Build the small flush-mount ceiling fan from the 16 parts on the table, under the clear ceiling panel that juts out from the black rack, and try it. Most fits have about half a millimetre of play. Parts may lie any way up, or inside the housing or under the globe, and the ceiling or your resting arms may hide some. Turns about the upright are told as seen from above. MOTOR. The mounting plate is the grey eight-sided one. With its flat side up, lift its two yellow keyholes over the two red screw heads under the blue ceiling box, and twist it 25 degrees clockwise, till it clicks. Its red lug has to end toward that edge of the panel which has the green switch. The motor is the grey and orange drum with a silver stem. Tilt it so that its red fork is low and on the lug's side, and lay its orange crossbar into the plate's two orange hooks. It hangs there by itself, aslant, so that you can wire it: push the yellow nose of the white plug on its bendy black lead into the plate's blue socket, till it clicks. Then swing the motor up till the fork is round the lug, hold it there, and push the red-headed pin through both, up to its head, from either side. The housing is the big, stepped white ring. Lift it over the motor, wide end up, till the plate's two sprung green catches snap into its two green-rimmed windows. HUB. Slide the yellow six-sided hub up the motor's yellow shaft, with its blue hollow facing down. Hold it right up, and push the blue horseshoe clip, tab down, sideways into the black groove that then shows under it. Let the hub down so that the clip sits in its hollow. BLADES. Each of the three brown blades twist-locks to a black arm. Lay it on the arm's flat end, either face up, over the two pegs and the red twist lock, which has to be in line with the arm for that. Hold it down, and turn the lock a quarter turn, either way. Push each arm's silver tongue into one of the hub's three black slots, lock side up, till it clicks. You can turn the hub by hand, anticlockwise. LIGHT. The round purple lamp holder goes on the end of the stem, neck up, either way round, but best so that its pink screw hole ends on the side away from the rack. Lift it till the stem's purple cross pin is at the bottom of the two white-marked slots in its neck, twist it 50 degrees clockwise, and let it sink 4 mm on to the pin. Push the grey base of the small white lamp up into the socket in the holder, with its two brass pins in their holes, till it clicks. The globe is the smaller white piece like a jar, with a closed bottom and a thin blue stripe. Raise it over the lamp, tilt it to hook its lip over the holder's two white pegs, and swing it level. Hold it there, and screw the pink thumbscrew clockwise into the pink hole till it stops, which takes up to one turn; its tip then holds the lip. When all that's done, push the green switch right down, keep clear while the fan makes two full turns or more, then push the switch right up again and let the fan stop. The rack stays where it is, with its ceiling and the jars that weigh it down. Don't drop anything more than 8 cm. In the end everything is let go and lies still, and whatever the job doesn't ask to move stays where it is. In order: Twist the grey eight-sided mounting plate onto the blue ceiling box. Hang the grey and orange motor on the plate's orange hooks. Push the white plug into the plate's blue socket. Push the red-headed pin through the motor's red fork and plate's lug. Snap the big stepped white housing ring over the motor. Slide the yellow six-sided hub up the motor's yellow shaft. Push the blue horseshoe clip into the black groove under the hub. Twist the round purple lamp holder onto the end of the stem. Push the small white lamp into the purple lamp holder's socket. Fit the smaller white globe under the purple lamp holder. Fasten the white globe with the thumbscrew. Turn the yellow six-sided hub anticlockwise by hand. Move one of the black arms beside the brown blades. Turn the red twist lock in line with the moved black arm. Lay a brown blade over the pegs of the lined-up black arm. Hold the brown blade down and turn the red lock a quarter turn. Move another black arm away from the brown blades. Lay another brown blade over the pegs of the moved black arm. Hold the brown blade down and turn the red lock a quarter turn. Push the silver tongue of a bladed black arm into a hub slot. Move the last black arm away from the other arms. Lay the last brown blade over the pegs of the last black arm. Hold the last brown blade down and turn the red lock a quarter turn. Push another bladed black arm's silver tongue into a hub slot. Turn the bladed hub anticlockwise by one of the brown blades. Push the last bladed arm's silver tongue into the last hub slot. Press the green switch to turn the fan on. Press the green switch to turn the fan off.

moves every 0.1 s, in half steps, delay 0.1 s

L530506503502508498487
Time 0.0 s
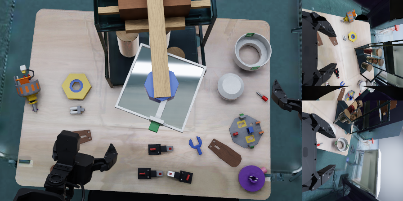C579 R603761322482559579598500522108e588719189 L463764275514584553597497478108e441707162

L560512505504516498487
L576516503504520496489
L548510502502514496495
L546510502502514498486e467504519
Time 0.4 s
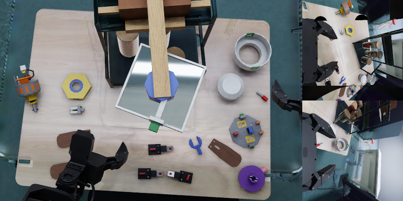C579 R603761322482559579598500522108e588719189 L473766276521582553595496469095e438707164

L562512505504516498486e461508528
L574516505504520496489
L548512502502514498495
L548510502502514498485
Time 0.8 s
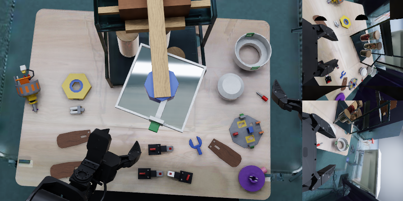C579 R603761322482559579598500522108e588719189 L485768277528580553591495458082e433709169

L562512505504516498486
L576516505504520496489
L548510502502514498500
L546510502504514498485
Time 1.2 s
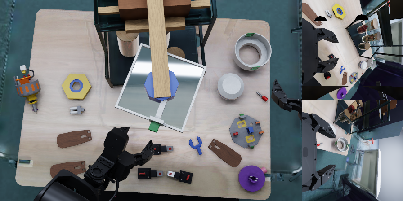C579 R603761322482559579598500522108e588719189 L496770278535578551586495449069e432712175

L560512505504516498486
L574518503504520496489
L546510504502514498500e492512534
L544512500502514498485
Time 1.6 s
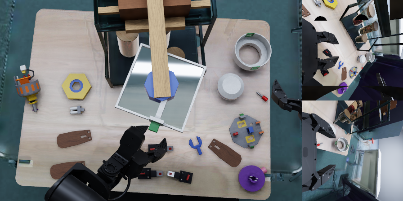C579 R603761322482559579598500522108e588719189 L508772279543576549580494440056e431715181

L560512505504516498486
L576516503504520496489
L548510502504512498500
L546510504504512498492
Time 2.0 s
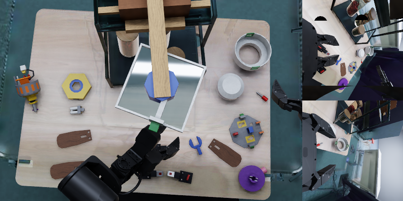C579 R603761322482559579598500522108e588719189 L519774279549574546573494431042e432718189

L562514503504518498493
L574514507504520496495
L548508504502512498500
L546510504502512498500
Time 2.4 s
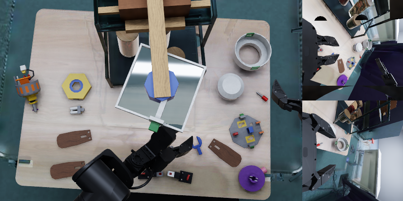C579 R603761322482559579598500522108e588719189 L530776280555572542565495424036e434721196

L562514503504518498500
L574514505506520496500
L546508504502512498500
L546510502502512498500
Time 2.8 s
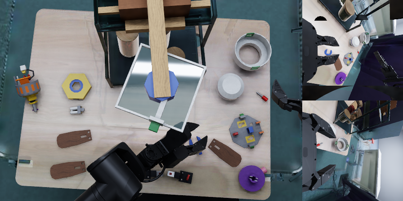C579 R603761322482559579598500522108e588719189 L541779281561570538556496417036e438723204

L562512503504518498500
L576516503504520498500
L546510506504512498500
L546510504504512498500e514500543
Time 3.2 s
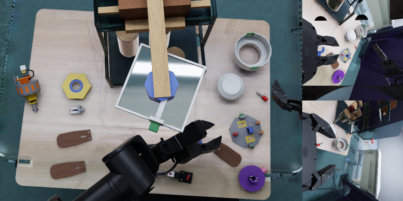C579 R603761322482559579598500522108e588719189 L553781282566568533547497412036e443724212

L558516503504518498500e523500557
L566514507504520498500
L544510504502512500500
L536508502502510500500
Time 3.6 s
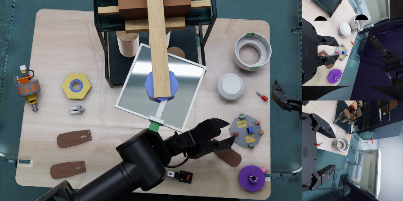C579 R603761322482559579598500522108e588719189 L564783282571566527537498407036e448724220

L536508500502510498500
L536506502504510498500
L526508503502508500500e510492536
L522508501502506500500e506492536
